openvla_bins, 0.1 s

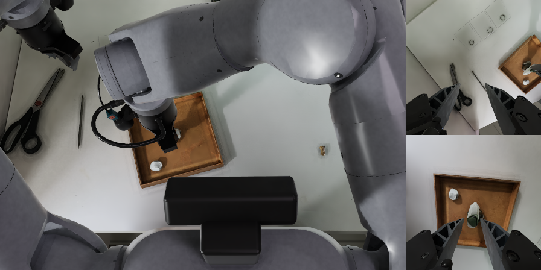R -67 -4 885, 11 37 92, -33 -86 39, 29. L -258 -131 853, 7 38 92, 83 49 -27, 48. Camera 856, -7 -38 -92

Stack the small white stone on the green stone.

127 127 125 128 128 128 88 128 128 128 128 128 128 150
